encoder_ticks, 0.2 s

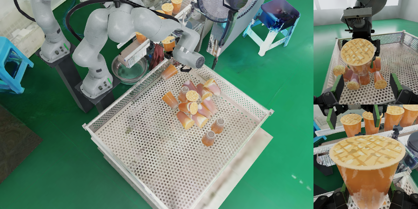R joints -73 26 22 -117 37 102 -144, 409 -463 143, 25 81 -53, 96 -30 0, 68. L joints -26 33 -13 -110 -96 117 144, 414 -363 201, -26 -95 -18, -96 26 0, 88. Camera -459 -1096 1399, 36 30 -88, 65 -76 0
1217,2349,2297,713,2467,3205,413,68,1755,2420,1898,798,952,3382,3681,88

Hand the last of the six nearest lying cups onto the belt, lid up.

1220,2324,2299,708,2444,3178,415,28,1749,2429,1896,813,938,3399,3674,88
